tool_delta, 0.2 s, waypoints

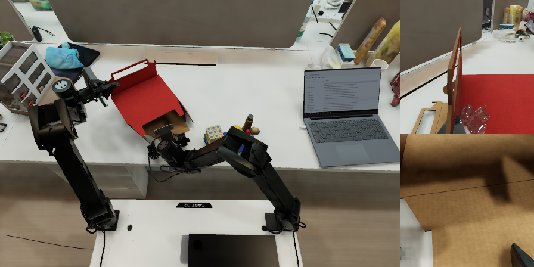R -136 857 502, -37 47 80, 91 1 42, 90. L -322 698 662, 82 1 57, 57 3 -82, 3. Camera 869, 1 85 53, 100 -2 0

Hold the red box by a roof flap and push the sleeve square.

R493495498499498499500 L505495499503500501497
